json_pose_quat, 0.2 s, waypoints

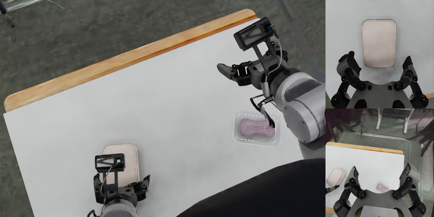R 456 -246 275, 81 12 -58, 15 -99 0, 121. L 320 105 34, 55 -16 -82, -27 -96 0, 121. Camera 193 43 1097, 24 -9 -97, -36 -93 0
{"right": {"position": [0.456, -0.246, 0.275], "rotation": [0.034, -0.886, -0.067, -0.457], "gripper": 0.121}, "left": {"position": [0.320, 0.105, 0.034], "rotation": [0.042, 0.945, -0.130, 0.298], "gripper": 0.121}}

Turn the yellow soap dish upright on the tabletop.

{"left": {"position": [0.321, 0.106, 0.028], "rotation": [0.042, 0.945, -0.128, 0.299]}}
